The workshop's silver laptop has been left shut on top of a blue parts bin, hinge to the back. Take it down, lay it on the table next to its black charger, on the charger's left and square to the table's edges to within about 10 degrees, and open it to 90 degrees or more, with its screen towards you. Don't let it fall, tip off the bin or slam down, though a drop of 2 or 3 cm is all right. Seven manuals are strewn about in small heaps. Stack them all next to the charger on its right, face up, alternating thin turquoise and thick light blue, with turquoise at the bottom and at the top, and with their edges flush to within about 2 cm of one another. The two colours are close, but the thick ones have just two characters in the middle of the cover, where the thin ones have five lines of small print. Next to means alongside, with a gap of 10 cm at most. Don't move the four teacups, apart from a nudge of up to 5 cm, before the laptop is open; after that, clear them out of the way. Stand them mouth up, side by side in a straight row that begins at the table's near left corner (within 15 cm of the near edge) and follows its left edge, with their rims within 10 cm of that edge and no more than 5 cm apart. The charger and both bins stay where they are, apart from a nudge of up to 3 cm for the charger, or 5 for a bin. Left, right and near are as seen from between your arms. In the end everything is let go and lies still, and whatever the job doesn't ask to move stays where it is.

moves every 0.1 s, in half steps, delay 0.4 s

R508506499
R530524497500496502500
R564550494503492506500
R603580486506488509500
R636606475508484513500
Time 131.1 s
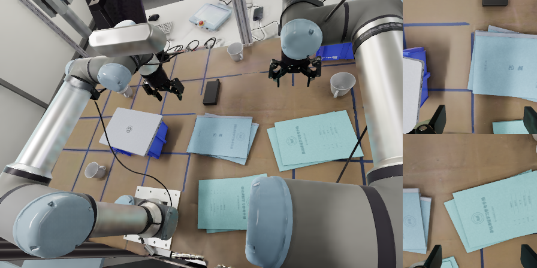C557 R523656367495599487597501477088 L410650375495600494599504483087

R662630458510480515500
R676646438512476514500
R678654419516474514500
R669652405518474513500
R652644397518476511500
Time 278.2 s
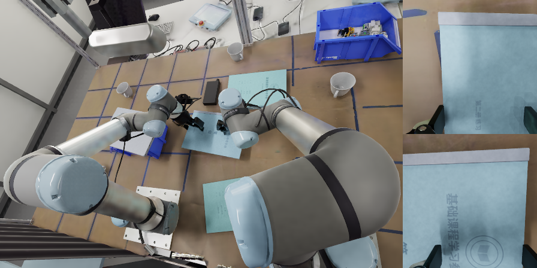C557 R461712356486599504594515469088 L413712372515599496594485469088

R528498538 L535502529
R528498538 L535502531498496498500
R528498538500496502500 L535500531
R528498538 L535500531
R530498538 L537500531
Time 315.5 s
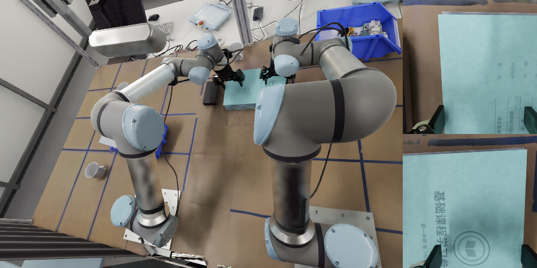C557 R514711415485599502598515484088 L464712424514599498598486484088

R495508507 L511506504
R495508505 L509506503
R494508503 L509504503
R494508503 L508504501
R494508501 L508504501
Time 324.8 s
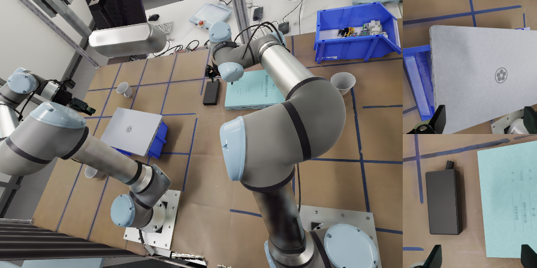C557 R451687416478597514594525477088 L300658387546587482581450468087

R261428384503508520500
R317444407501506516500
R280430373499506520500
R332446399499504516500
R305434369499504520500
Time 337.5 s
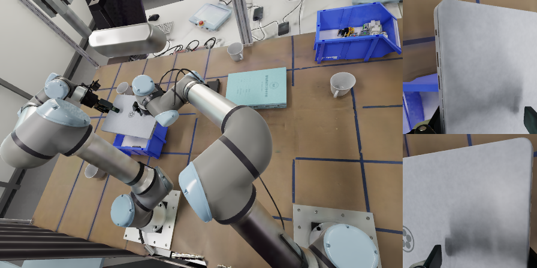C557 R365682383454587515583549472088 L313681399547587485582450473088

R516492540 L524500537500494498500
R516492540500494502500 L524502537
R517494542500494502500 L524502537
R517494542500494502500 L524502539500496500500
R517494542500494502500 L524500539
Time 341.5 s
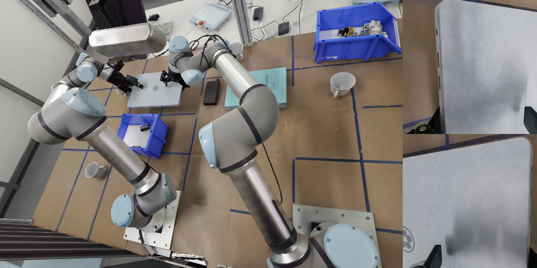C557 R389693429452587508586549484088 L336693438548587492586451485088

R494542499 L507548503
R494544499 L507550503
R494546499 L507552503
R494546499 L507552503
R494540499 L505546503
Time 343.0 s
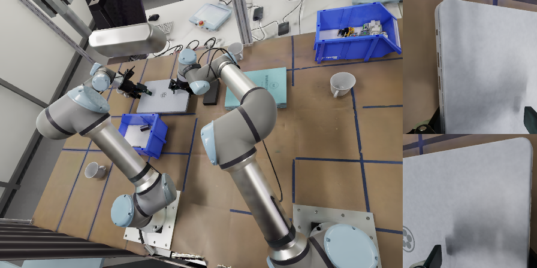C557 R390712431451587508586549484088 L337712439548587491586451485088

R493512497 L504518499
R493512497 L504518499
R493510497 L504518499
R493510497 L504518499
R493508497 L504516501
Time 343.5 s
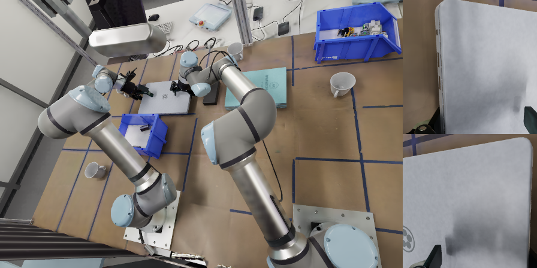C557 R390716431451587508586549484088 L337716440548587492586451485088

R493508497 L504516501
R493508497 L504514501
R493508497 L504514501
R493508497 L504512499
R493506497 L504512499
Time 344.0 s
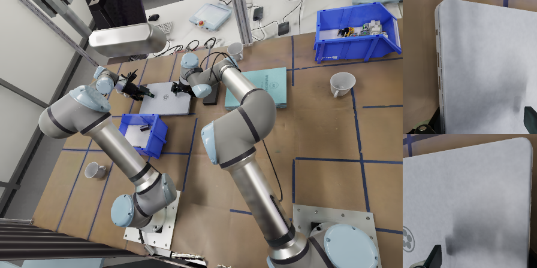C557 R390718431451587508586549484088 L337718439548587491586451485088

R493504497 L504510499
R493504497 L504510499
R493504497 L504510499
R493504497 L504512499
R493504497 L504512501
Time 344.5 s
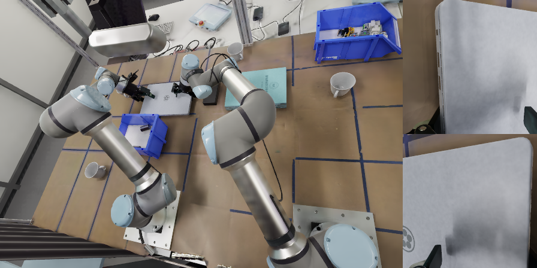C557 R390720431451587508586549484088 L337719440548587492586451485088

R493504497 L504512501
R493504497 L504512501
R493502497 L504510501
R493502497 L504508499
R493502497 L504508499
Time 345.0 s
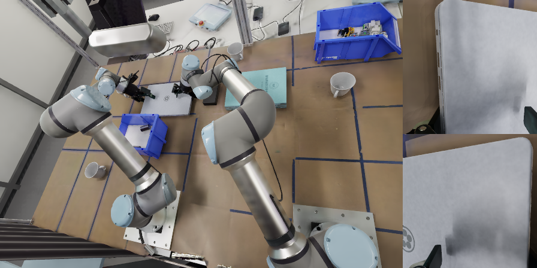C557 R390721431451587508586549484088 L337721439548587491586451485088

R493502497 L504508499
R493502497 L504508499
R493500497 L504506499
R491498497 L504504499
R491498497 L504504499
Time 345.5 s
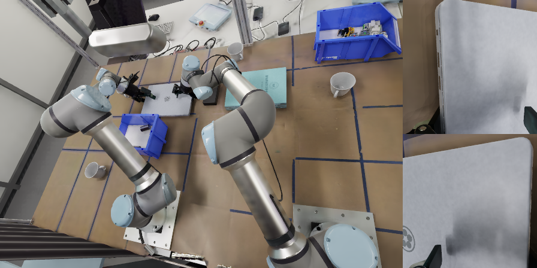C557 R390722431451587508586549484088 L337722440548587492586451485088

R491496497 L504504499
R491496497 L504502501
R491496497 L504502501
R491496497 L504502501
R493496497 L502502502
R493496497
R495496497 L500502502
R497496496 L498502502
R497496496
R499496496 L496502501
R501496496 L496502501
R501496496 L494502501
R503496495 L492500503
R503496495 L492500503
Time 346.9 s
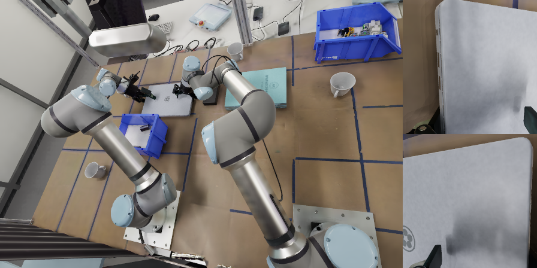C557 R390722431451587508585550485088 L337722440549587491586451485088

R503496495 L490500504
R504496497 L490500504
R504496497 L490502504
R504496497 L490502504
R506496497 L490502504
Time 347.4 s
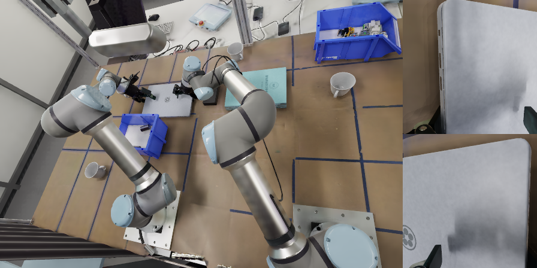C557 R391722431451587508585550485088 L337722439549587491586450485087

R506496497 L492502501
R504496499 L492500501
R504496499 L492500501
R504496499 L490500504
R504496499 L490500504
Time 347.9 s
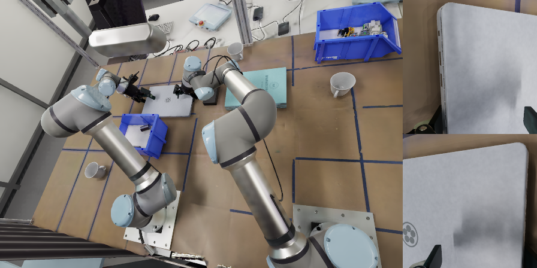C557 R391722430451587508585550485088 L336723440549587491586450485087

R508496499 L486500504
R510496498 L485502504
R511496490500498500500 L481502497
R510496484 L480500491
R506496473500498498500 L482500478500498502500
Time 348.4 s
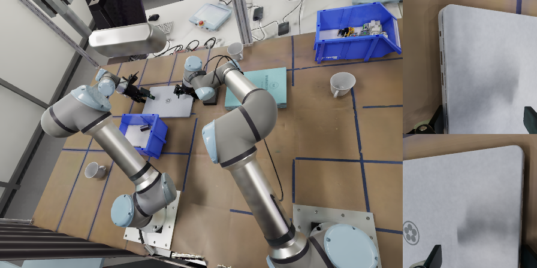C557 R392722430451587508585550485088 L335722440549587491586450485087

R500494464 L483500468
R495494458499500496500 L486498460501498506500
R491494457501500494500 L488498459
R491496455 L487498457503500506500
R491496455499500494500 L487498457
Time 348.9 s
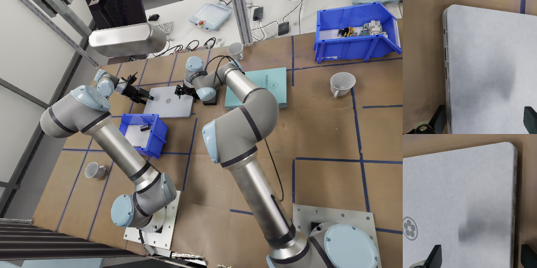C557 R394722429451587508586549485088 L333723439549587491586450485087

R491496457 L487498457501500506500
R490496459 L490498461
R490496463499500496500 L490498465
R490496465 L491498467501500504500
R491496469 L491498471
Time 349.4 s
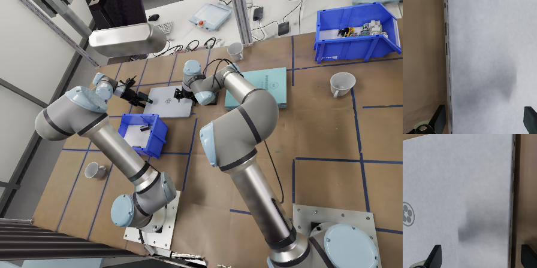C557 R393722422453588508587547485088 L332722433547588492587452485087

R493496471499500496500 L492498473501500504500
R494496475 L492498475
R494496477 L492498477
R495496479 L491498479501500504500
R495496481 L491498481
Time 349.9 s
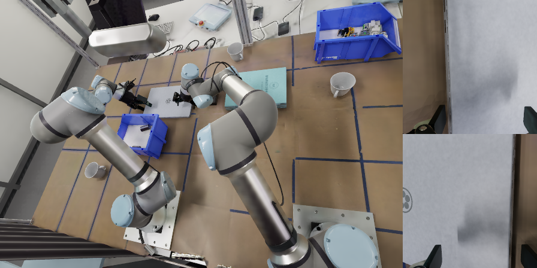C557 R392722417455589507588546485088 L331722427545589492588454485087

R493496481500500498500 L492498485
R493496483 L494498487
R494496485 L494500487
R496496486 L494500489
R496496488 L494500491
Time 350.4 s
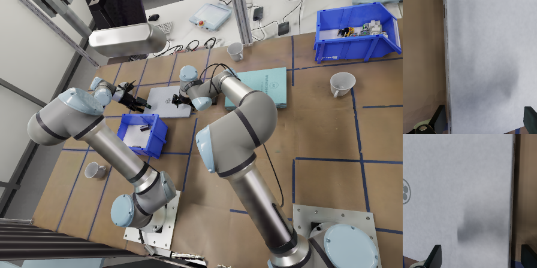C557 R392722414456590507588544485088 L330722424544590492588456485087

R496496490502500498500 L494500491502500502500
R496496490 L494500491
R496496490 L494500491
R496496490 L495498493
R496496490 L493498493
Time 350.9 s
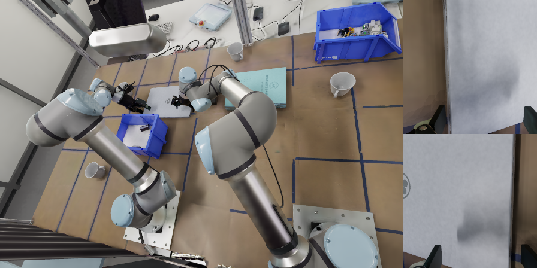C557 R391722412457590507589544485088 L330722422543590492589456485087

R496496490 L493498493
R494496491 L493500493500500502500
R494496491 L495500493
R494498491 L494500491
R496498488500500498500 L494500491
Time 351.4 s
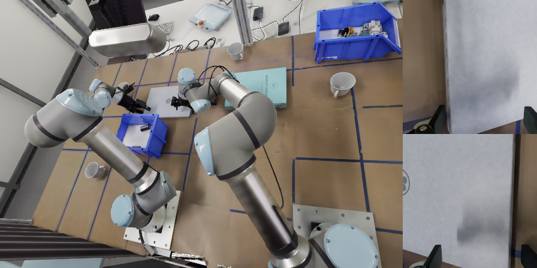C557 R391722411458590507589543485088 L330722421543590493589457485087

R496498490 L495500493
R497496492 L495500497
R497496494 L496500499
R497496496 L496500499
R498496498 L496500501
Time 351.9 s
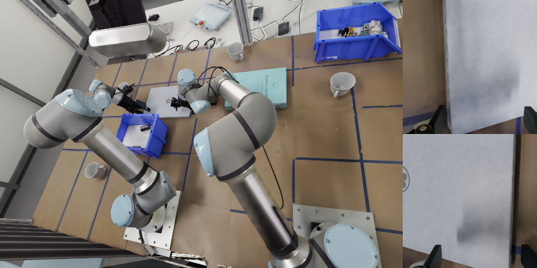C557 R391722409458590507589543485088 L330722420542590493589457485087

R498498498
hold
hold
hold
hold
hold
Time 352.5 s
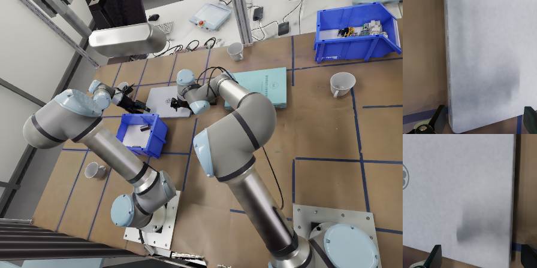C557 R391722409458591507589542485088 L329722419542590493589457485087

R498498500 L502500500
R496498501
R496500499 L504500499
R494500499 L506500499
R493502497500502500500 L508500497
R493502497 L508500497
R493504497 L508500497500502500500
R496504499 L508500499
R496504499 L508500499
R496506501 L508500499
R494506501 L508500497
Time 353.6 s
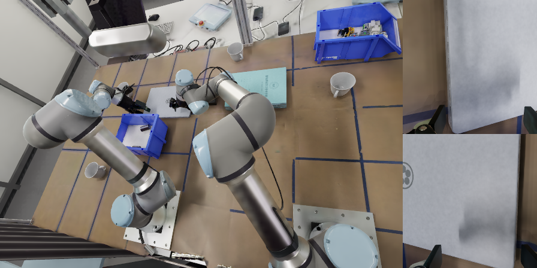C557 R390721408458591507589542485088 L329722419542590493589457485087

R494506501 L508500497
R494506501 L508498497
R494506499 L508498497
R496506499 L508498497
R496506499 L508500497
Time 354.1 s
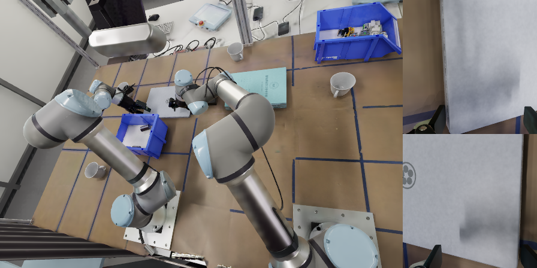C557 R389721408458591508589542484088 L330722419542590493589457484087

R498506498 L506500499
R498506498 L506500499
R500506498 L504500499
R500506498 L504500499
R500506498 L504500499
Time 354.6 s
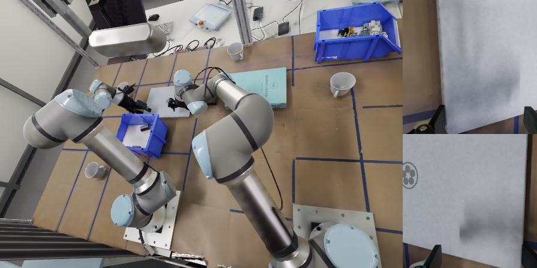C557 R388721409458591508589542484088 L331721419542591493589457484087

R500506498 L504500497
R500506498
R500506498
R500504498 L504498497
R500502498 L504496499
R500498498 L504492499
R500492498 L504486499
R498484500 L502480500
R498474500 L502472502
R498464502 L503466504
R499458504 L503462506
R499452506 L503458508
R499450506 L503452508
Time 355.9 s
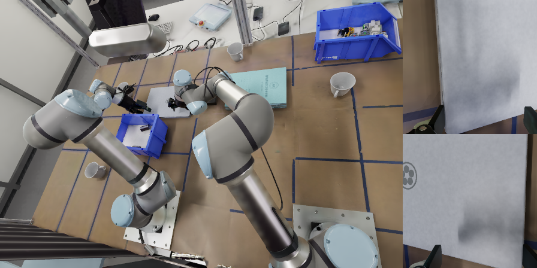C557 R388720409459591507589542484088 L331720419542591493589458484088

R501452506 L503456508
R501458506 L503460508
R501468504 L503470506
R501478504 L503480504
R500486502 L502488502
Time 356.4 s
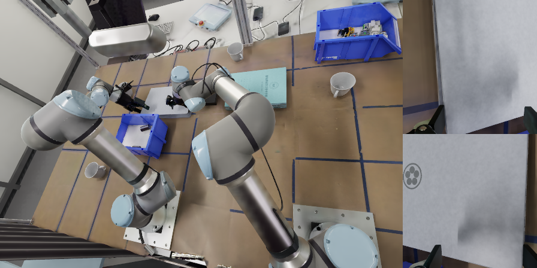C557 R388715409459591507589542484088 L331715419542591493589458484088

R498492502 L502494502
R498494500 L502496502
R498496500
R498496500
hold
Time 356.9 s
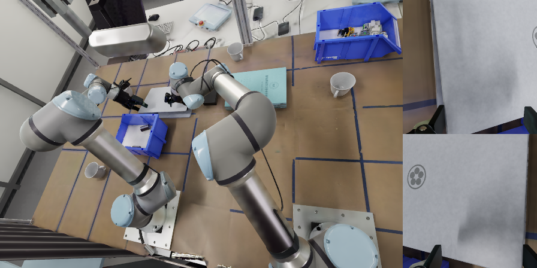C557 R388711410459591507589542484088 L332711420542591493589458484088

R502496500 L498498502
R504498499 L496498503
R508500499501500504500 L492498501499500496500
R512502496501500508500 L488500502499500494500
R513508494503500522500 L486506500497500478500
R513512492506500536500 L485512496493500467500
R511514492507500543500 L487516494492500459500
R507516491507500545500 L491516493491500455500
R499512494506500536500 L499514494494500464500
R491508497504500526500 L507510495496500474500
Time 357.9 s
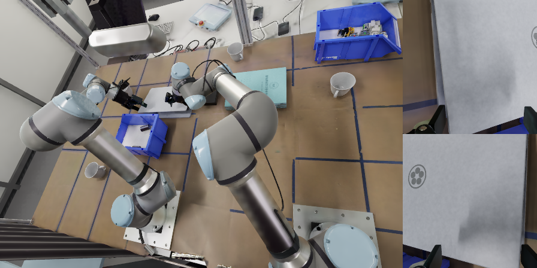C557 R389711409455589508588545484088 L331711420545589492588454484087

R486504500502500514500 L514506496498498484500
R482506501501500508500 L519502495499498492500
R484502502 L516494498
R486492504 L514488498
R491478506 L510474502
